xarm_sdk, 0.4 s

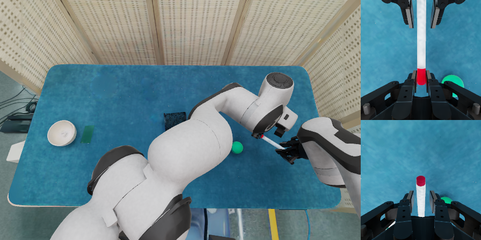R 478 -374 125, 19 30 -93, -84 55 0, 27. L 532 -291 113, -14 -20 -97, -84 53 1, 14. Camera 250 4 884, 36 5 -93, 13 -99 0
right.set_servo_cartesian([477.7, -373.8, 124.6, 179.9, 21.1, -123.1])
right.set_gripper_position(274)
left.set_servo_cartesian([532.1, -291.1, 113.2, 179.6, -14.1, -122.3])
left.set_gripper_position(141)

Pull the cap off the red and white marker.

right.set_servo_cartesian([479.0, -374.8, 122.3, 180.0, 20.8, -122.8])
right.set_gripper_position(0)
left.set_servo_cartesian([535.0, -286.2, 112.8, 179.6, -14.3, -122.3])
left.set_gripper_position(2)
